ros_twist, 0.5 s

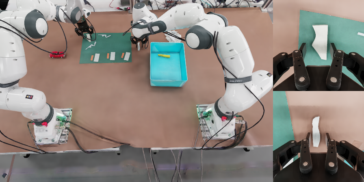R 573 -54 20, -2 0 -100, -1 -100 0, 37. L 679 366 24, -1 -1 -100, 16 -99 1, 53. Camera -305 -22 1028, 43 0 -90, -3 -100 -2

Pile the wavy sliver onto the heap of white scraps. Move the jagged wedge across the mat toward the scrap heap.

right_twist: {linear: {x: 0.000, y: 0.001, z: -0.001}, angular: {x: 0.00, y: 0.00, z: 0.00}}
right_gripper: {position: 0.038}
left_twist: {linear: {x: 0.001, y: 0.000, z: -0.001}, angular: {x: 0.00, y: 0.00, z: 0.00}}
left_gripper: {position: 0.052}
